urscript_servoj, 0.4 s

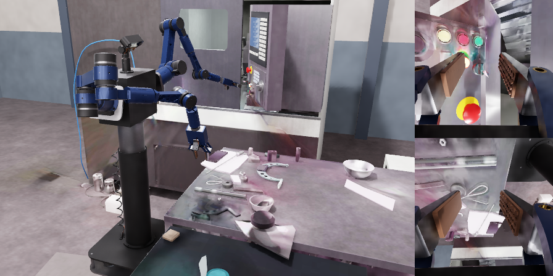R joints 7 36 -105 -65 -56 -30, 417 -150 201, -1 42 -91, -100 -1 0, 47. L joints 73 -50 -136 8 47 11, 296 882 324, 46 81 -35, -87 50 2, 42. Camera 981 -1614 866, -32 88 -34, 94 34 0
servoj([0.1147, 0.6206, -1.8345, -1.1315, -0.9859, -0.5305]) # right
rq_move(96) # right
servoj([1.2684, -0.8721, -2.3775, 0.1393, 0.8173, 0.1915]) # left
rq_move(113) # left

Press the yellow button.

rq_move(94) # right
servoj([1.1641, -0.8161, -2.3423, 0.0802, 0.7938, 0.2985]) # left
rq_move(116) # left
